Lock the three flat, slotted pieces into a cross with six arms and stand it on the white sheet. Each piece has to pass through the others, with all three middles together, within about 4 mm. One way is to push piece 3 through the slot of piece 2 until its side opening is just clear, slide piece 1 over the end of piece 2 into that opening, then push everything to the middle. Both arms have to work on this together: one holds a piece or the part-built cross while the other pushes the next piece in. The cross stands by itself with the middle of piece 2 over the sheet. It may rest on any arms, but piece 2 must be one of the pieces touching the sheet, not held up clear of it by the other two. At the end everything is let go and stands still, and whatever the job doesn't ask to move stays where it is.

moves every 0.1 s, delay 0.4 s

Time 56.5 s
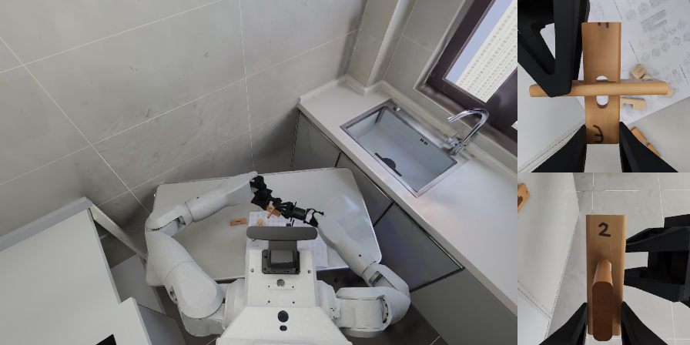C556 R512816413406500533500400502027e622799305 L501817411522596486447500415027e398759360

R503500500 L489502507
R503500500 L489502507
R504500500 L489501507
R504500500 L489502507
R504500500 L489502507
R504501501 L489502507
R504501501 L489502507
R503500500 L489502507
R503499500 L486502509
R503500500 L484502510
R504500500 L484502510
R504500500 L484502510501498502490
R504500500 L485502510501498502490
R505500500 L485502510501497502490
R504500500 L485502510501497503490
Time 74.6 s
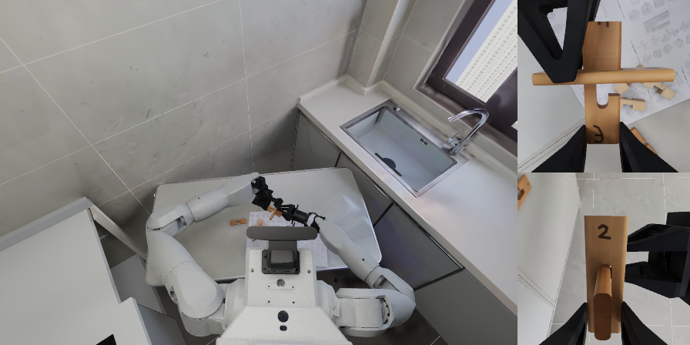C556 R514816411409501541500400502027e625798301 L502817411521597488450500413027e399759360

L503500499
L503500499
L503500500
L503500500
L503499499
L503499499
L503500499
L503500499
L503500499
L503500499
L504500499
L504500499
L504499499
L504499499
L503499499
L503500499
L503499499
L503499499
L503499499
L503500499
L503500499
L503499499
L503499499
L503499499
L502499497
L501499496
L501499496
L501499497
L501500497
L501500497
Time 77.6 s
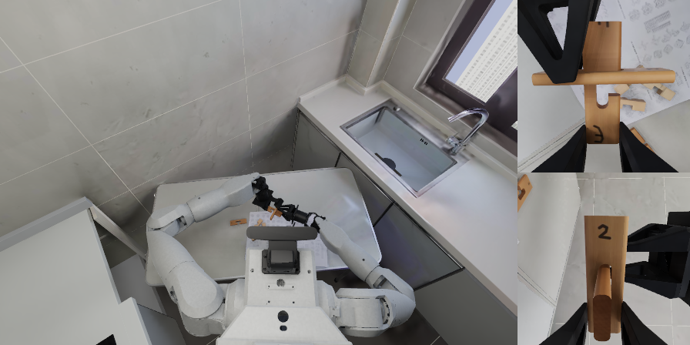C556 R514816411409501541499400502027e625798301 L502818411520597489451500413027e399759360

L501500497
L501500497
L501500497
L501500497
L501500498
L501500497
L501499497
L501500497
L501500497
L502500497
L503499495
L503500495
L503500496
L501500498
R502502501
R502501501 L498501500
R502501501 L498501500
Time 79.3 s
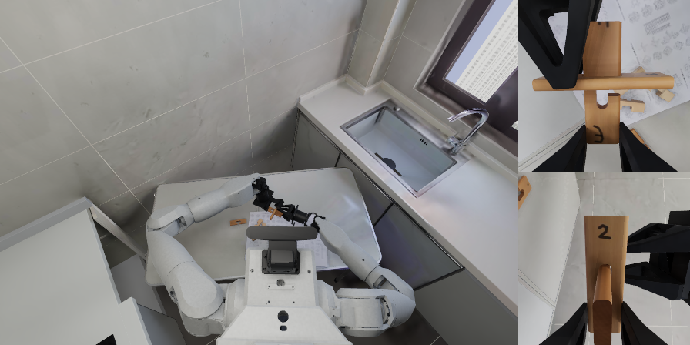C556 R514816411409501541500400502027e625798301 L503817410521597489450500413027e399759360

R502501501 L498500500
R502501501 L498500500
R502501501 L498500500
R502500501
R501500501
R501501501 L498500500
R501501501
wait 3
L498500501
L497501502
L495501503
L494501503
L495500503
L496500502
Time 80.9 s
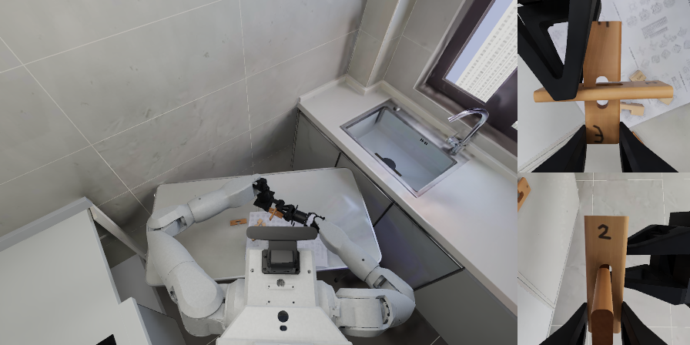C556 R514816410409501540500400502027e625798301 L504817409521597488449500414027e399759360

L496500502
L496500502
L496500502
L496500502
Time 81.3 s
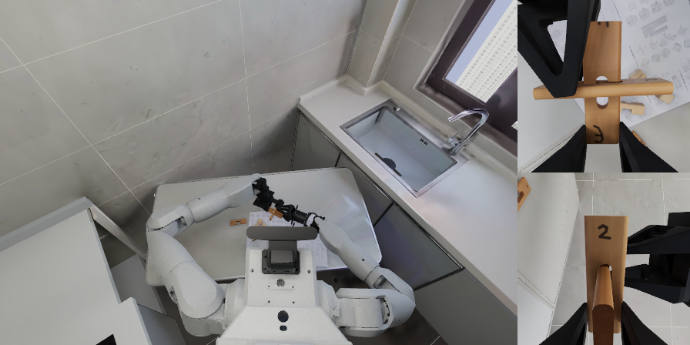C556 R513816410409501540500400502027e625798301 L503817410521597488449500414027e399759360

L497500502
L497501501
L498501501
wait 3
L499500501499500501490
hold
L500501501498500501490
R500498500 L505499498
R499498500 L506499498498501500490
R499498500 L505499498
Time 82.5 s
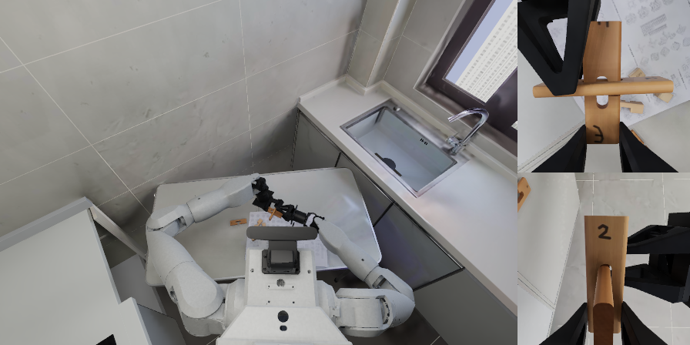C556 R513817411409501541499400502027e625798301 L502818411520597487450499413027e399759360

L505499498
L504499498
L504499498
L504499498
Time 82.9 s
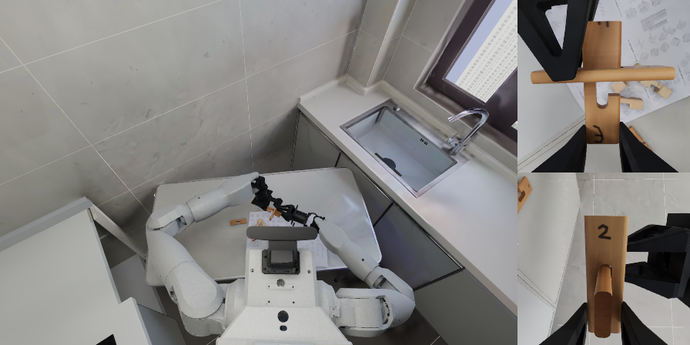C556 R514817411409501541500400502027e625798301 L501818411519597486450498413027e399759360

L503500498
L503500498
hold
hold
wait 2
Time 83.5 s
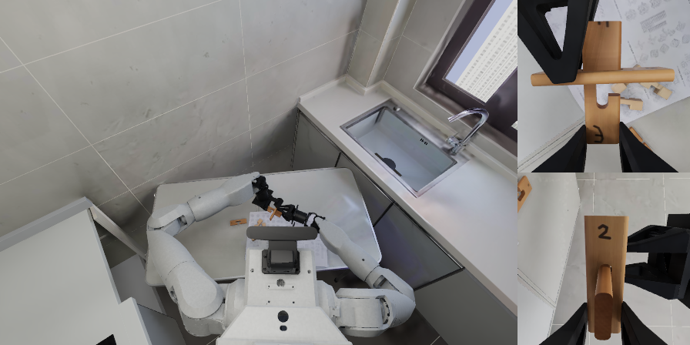C556 R514816411409501541500400502027e625798301 L502818411519597486450497413027e400759361

L502500498
L502500497
L502500498
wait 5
L501498499
L501498499
L501497499
L501498499
L501498500
L501498500
L499499502
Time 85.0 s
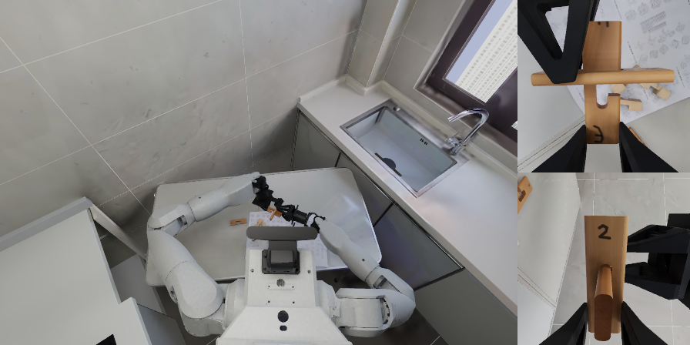C556 R514817410409501541500400502027e625798300 L502818411519597486451497413027e400759361

R502503500 L496500503
R502503501 L495500503
R502503501 L496500503
R502502501 L497500503
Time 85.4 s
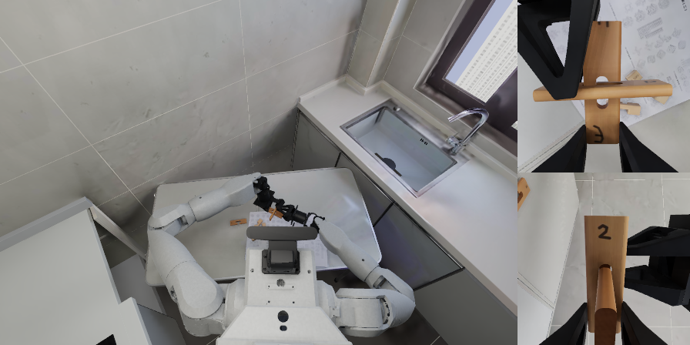C556 R513816410409500541500400502027e625798300 L504817409520597485449497414027e400759361

R502502500 L497500502
R501502500 L497500502
L498500501
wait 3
L499500501
L498500501
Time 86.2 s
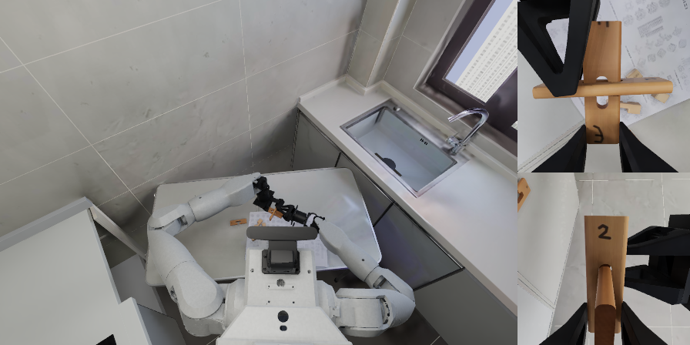C556 R513816410409501541500400502027e625798300 L503817410519597485450497414027e400759361

L498500501
L497500501
L497500501
L498500501
Le500495503
Le500495503
L500498501
hold
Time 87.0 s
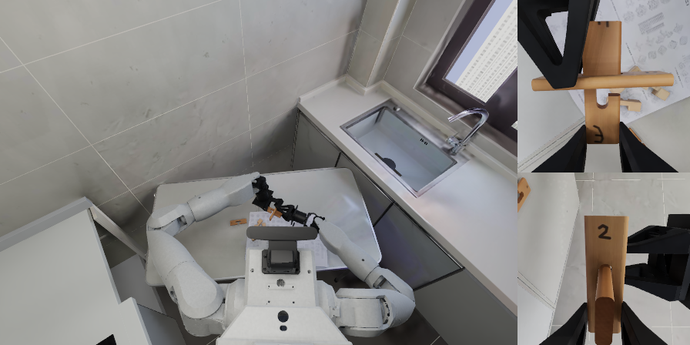C556 R513816410409501541500400502027e625798300 L502817410519597485450497414027e400759361

hold
hold
hold
hold
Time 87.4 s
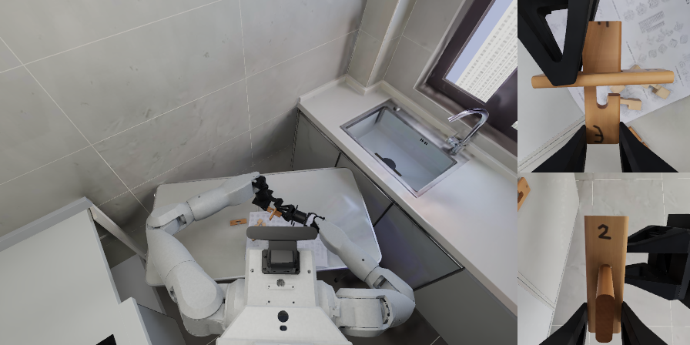C556 R514816411409500541500400502027e625798301 L502817411519597486450497414027e399757361

hold
L501500499
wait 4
L501500500499500500520
L501500500499500500520
L501500500500500501518
hold
hold
hold
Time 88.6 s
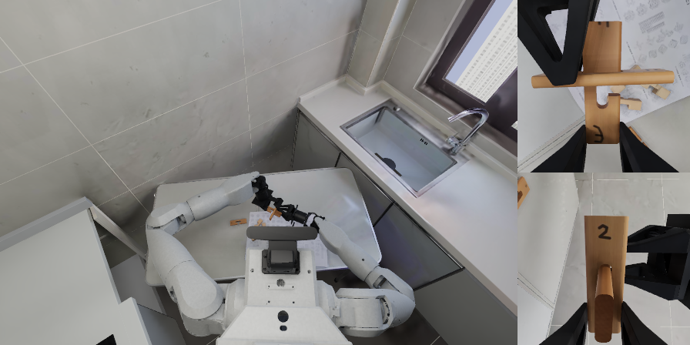C556 R513816410408500540500400502027e625798301 L501817411520597485450497413042e399757361

hold
hold
hold
hold
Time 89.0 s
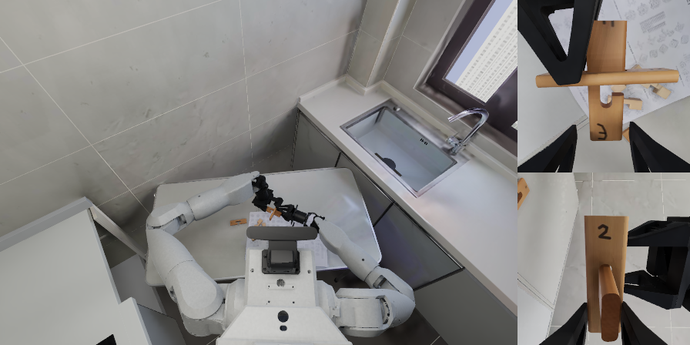C556 R513816410408500540500400502027e625798301 L502817411519597486450497413045e399757362

hold
L493493503
L486486507
L474487512500494500507
L463491514501488500507
L468498509501489501505
L468505503500489501500
L468510498500488500500
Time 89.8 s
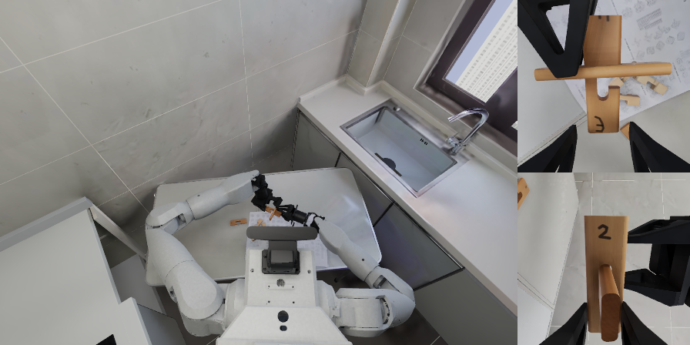C556 R513816410408500540500400502027e625798301 L500815412519597485450496413046e398756361

L463513495500487500500
L458517495500486502500
L461520493500487502500
L465522490500488501500
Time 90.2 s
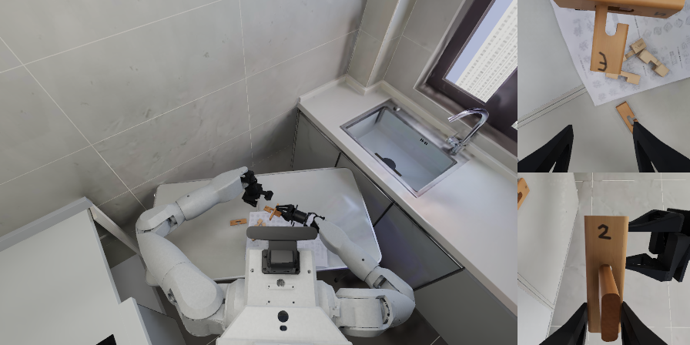C556 R513816410408500540500400502027e625798301 L488813416520598490464498407051e391754356

L477516491499492500500
L478519491499492500500
L477523492500490500500
L474527490500488501500
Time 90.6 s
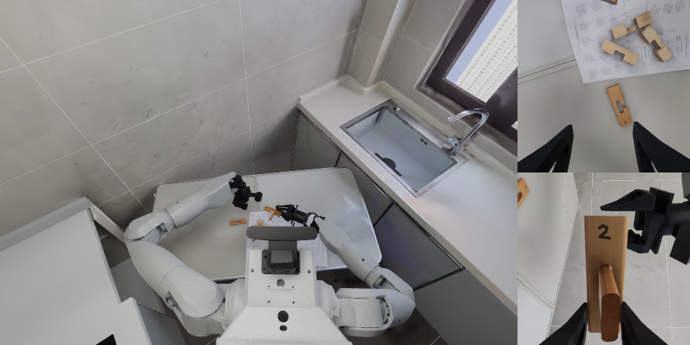C556 R513816410408500540500400502027e625798301 L473820415520598496483499402051e382755347

L478523488498491501500
L483525490499492501500
L486526494500491500500
L487526494500491500500
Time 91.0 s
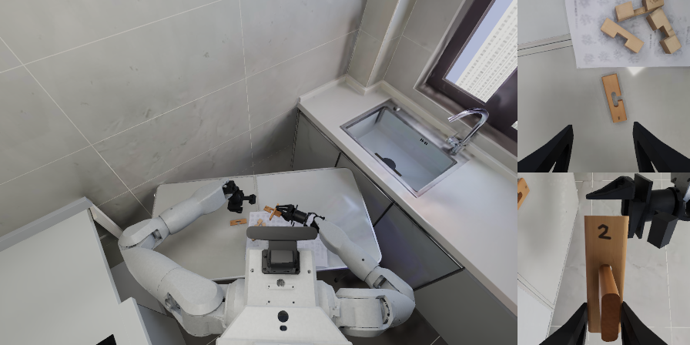C556 R513816410408500540500400502027e625798301 L466826414520598499493500400051e378757341

L486526491499492501500
L489518493499494501500
L494514496499495500500
L496511499500496500500
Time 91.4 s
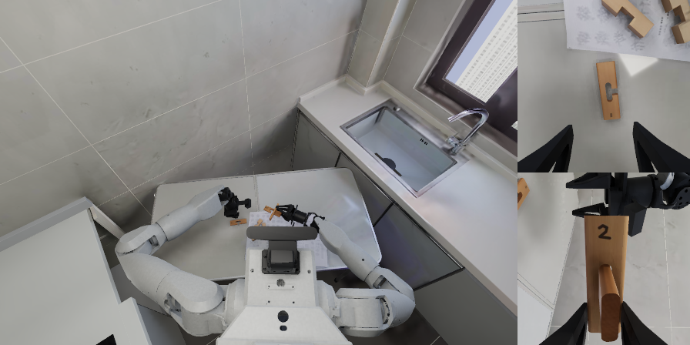C556 R513816410408500540500400502027e625798301 L460836411519598502506500400051e375760335

L496511501501496500500
L498511498499497500500
L499511496499497500500
L500509498
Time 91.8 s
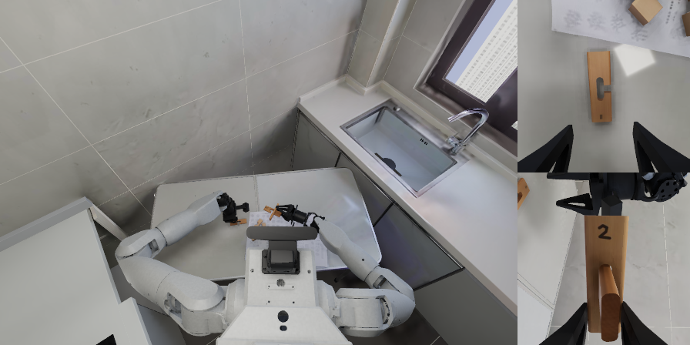C556 R513816410408500540500400502027e625798301 L457842409518598502512500401051e375762332

L500509498500497499500
L500508498499497499500
L499505499
L500503499
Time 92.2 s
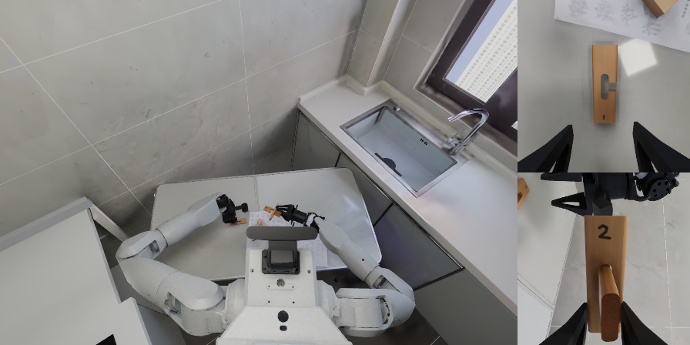C556 R513816410408500540500400502027e625798301 L456846409517599503516500401051e375764331

hold
hold
hold
hold
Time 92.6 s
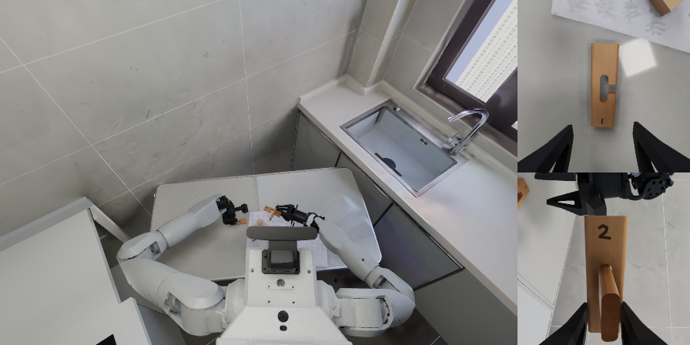C556 R513816410408500540500400502027e625798301 L456848409517598503519500402051e376765330

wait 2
L499508500501501500500
L498517499500502500500
L498515497
L499514497
L500513498501502500500
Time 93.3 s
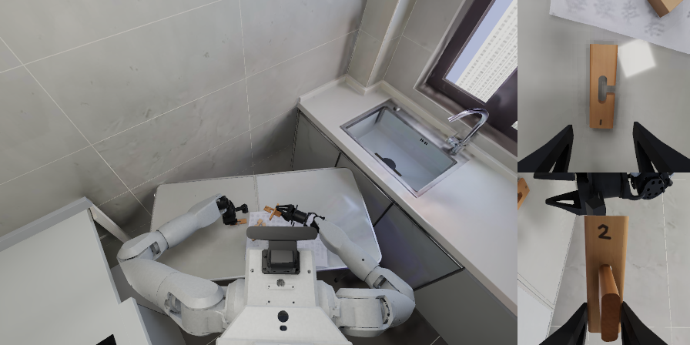C556 R513816410408500540500400502027e625798301 L456849409517598504519500402051e376766330

L501513499
L500510498500502501500
L500509499
L500507500
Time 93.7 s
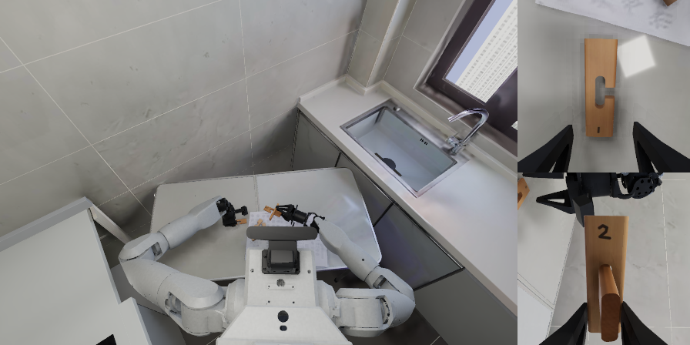C556 R513816410408500540500400502027e625798301 L455854408518598503518499402051e377767330

L501505501
L500506500500500500483
L500507499500500500483
L501507498500501500490
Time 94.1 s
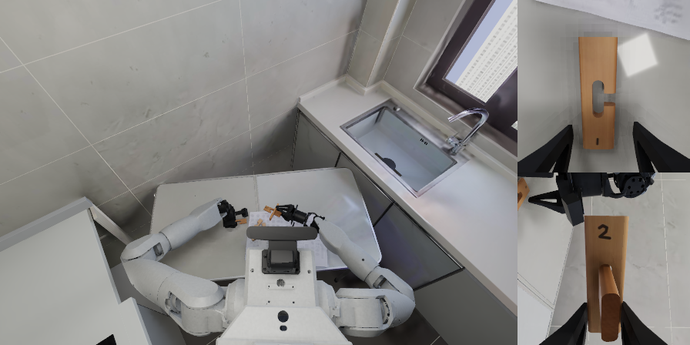C556 R513816410408500540500400502027e625798301 L456858408517598503516500401051e378769330

L501507495499501500466
L501506495499501500466
L501506492498501500473
L501506492498501500473
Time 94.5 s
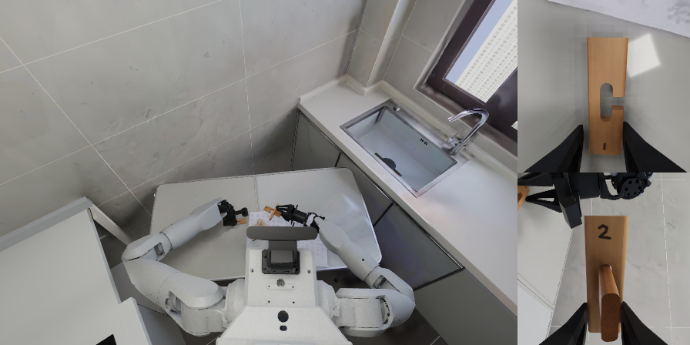C556 R513816410408500540500400502027e625798301 L455859409517598504517501401033e378769330

L501506493498501500473
L501506493
L501506493
L501506493
